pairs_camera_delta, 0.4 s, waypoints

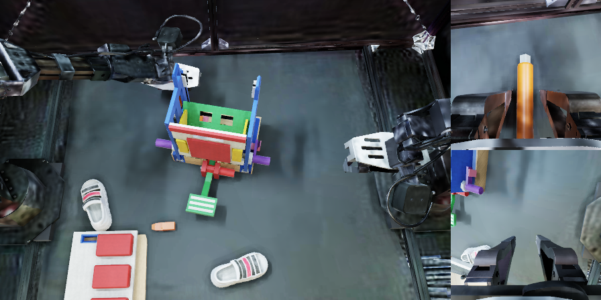R 257 31 693, -28 38 88, 96 5 29, 29. L -116 -179 965, 23 -7 97, 97 10 -22, 32. Camera 837, -1 -39 -92

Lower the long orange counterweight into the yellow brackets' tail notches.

R: position x=+0 y=+0 z=+0 rotation rx=-0.1 ry=+0.0 rz=+0.0 grip=+1 | L: position x=-9 y=+12 z=+13 rotation rx=-1.1 ry=-1.7 rz=+0.7 grip=+1
